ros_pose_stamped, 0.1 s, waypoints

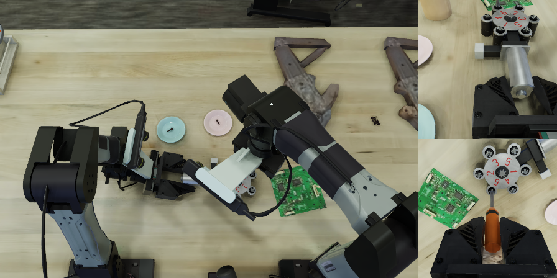R 239 -92 127, 0 0 -100, 62 78 0, 20. L 229 65 14, -8 -95 -30, -100 8 0, 29. Camera -14 7 893, 38 1 -93, 1 -100 -1
right_pose: {position: {x: 0.2389, y: -0.0918, z: 0.1266}, orientation: {x: -0.330, y: -0.944, z: 0.000, w: 0.002}}
right_gripper: {position: 0.0198}
left_pose: {position: {x: 0.2294, y: 0.0653, z: 0.0142}, orientation: {x: 0.548, y: -0.592, z: 0.399, w: 0.436}}
left_gripper: {position: 0.0287}

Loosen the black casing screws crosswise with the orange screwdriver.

right_pose: {position: {x: 0.2386, y: -0.0917, z: 0.1364}, orientation: {x: -0.248, y: -0.969, z: 0.002, w: -0.004}}
right_gripper: {position: 0.0000}
left_pose: {position: {x: 0.2299, y: 0.0653, z: 0.0144}, orientation: {x: 0.548, y: -0.592, z: 0.399, w: 0.437}}
left_gripper: {position: 0.0000}
